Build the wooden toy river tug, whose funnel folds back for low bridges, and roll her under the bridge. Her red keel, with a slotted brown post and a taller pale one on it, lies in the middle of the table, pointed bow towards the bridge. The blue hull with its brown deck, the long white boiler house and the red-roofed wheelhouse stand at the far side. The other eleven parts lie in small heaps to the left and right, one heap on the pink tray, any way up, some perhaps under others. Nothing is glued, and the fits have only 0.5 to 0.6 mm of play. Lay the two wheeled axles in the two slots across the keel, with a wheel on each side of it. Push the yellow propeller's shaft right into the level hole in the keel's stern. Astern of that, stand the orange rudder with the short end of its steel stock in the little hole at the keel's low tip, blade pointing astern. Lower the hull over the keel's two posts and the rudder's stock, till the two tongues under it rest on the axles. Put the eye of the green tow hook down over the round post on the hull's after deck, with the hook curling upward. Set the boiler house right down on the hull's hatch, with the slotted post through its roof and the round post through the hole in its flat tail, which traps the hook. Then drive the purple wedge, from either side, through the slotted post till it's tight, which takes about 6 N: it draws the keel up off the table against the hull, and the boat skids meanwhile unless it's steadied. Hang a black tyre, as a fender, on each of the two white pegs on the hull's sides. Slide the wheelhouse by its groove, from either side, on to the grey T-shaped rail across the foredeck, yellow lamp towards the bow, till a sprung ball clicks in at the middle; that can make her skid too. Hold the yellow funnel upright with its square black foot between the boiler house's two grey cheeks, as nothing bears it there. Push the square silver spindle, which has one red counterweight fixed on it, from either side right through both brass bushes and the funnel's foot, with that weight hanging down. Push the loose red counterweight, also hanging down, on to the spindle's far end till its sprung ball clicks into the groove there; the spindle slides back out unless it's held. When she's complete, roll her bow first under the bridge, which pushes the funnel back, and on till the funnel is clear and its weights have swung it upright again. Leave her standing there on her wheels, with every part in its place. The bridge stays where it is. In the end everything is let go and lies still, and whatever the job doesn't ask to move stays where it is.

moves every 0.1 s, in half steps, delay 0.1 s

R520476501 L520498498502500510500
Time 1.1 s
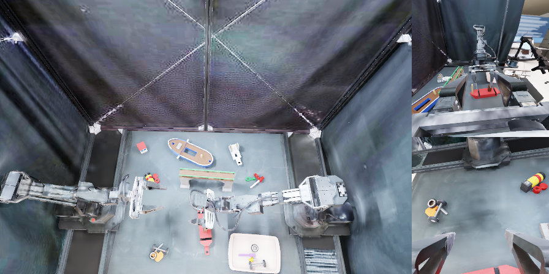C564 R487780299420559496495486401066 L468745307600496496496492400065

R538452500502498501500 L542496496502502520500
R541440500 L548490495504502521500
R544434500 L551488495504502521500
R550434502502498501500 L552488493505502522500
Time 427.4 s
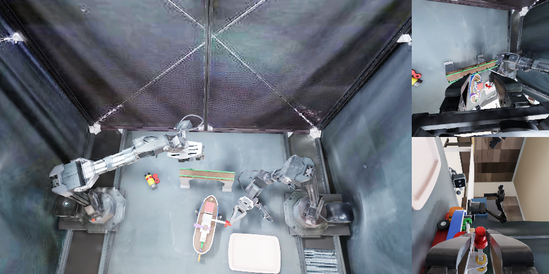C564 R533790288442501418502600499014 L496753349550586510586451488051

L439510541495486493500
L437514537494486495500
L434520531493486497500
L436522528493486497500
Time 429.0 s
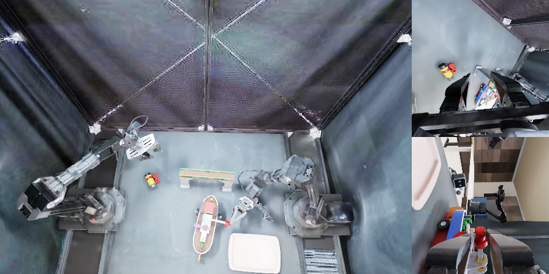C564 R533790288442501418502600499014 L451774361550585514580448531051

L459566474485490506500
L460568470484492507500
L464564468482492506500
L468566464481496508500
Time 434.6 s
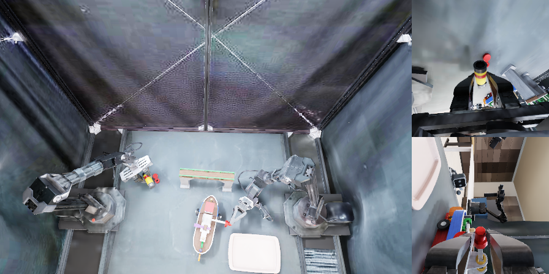C564 R533790288442501418502600499014 L437802341536593490583473549029

L505494507
L503496505
L502496504
hold
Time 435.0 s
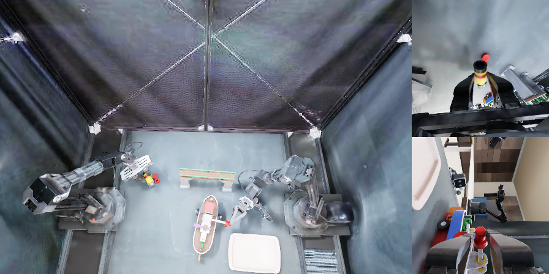C564 R533790288442501418502600499014 L438802342537593490583472549029

hold
hold
L519470518509502492490
L538440536521504484490
L556416542528508479490
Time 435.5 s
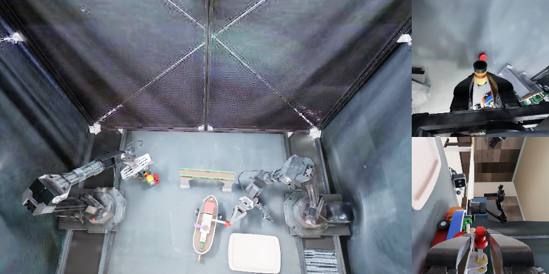C564 R533790288442501418502600499014 L440799344539592493582468548029

L568406537529512477490
L565416534534516481490
L559428535535518485490
L551444541539518490490
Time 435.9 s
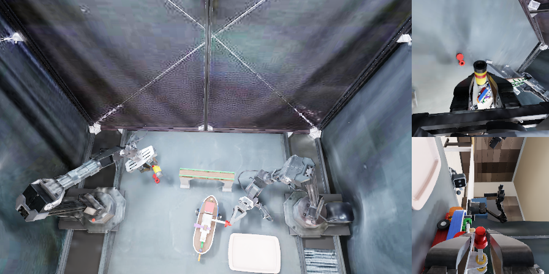C564 R533790288442501418502600499014 L450784351550586506580451535029

L546454545541518494490
L542460547542518496490
L540462545545518495490
L538466546544518497490
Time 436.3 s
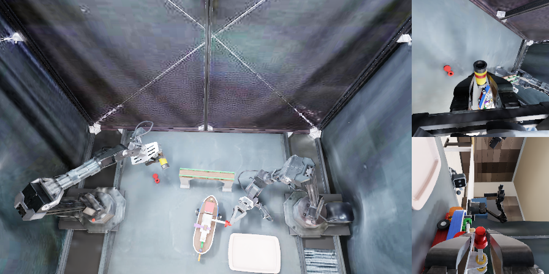C564 R533790288442501418502600499014 L457775358555581522580442515029

L538464546545518498490
L539464541545518498490
L541458538544520497490
L543456532544520497490
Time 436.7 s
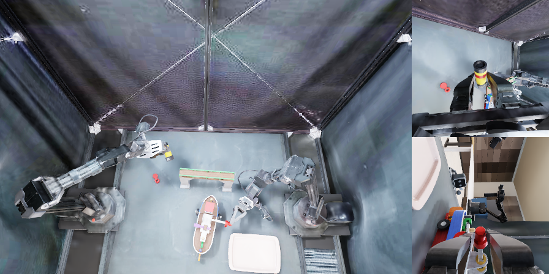C564 R533790288442501418502600499014 L463769366559572536579439493029

L546452529543520494490
L551452520543522494490
L553452514543524494490
L553452507542524496490
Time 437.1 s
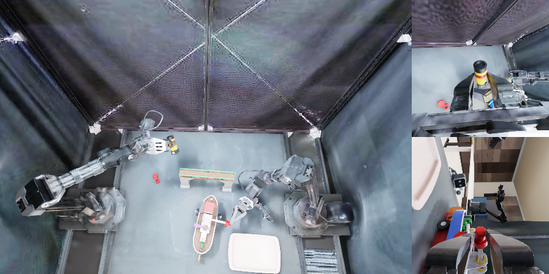C564 R533790288442501418502600499014 L470761370565560546575441470029

L556452504542526496490
L558450495542526493490
L557450490540526491490
L559450481540528491490
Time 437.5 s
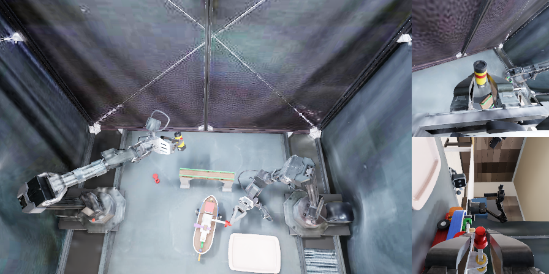C564 R533790288442501418502600499014 L477755371573548549569448450029

L559450475538528492490
L559452468538530492490
L559456462538530492490
L556460456538532492490
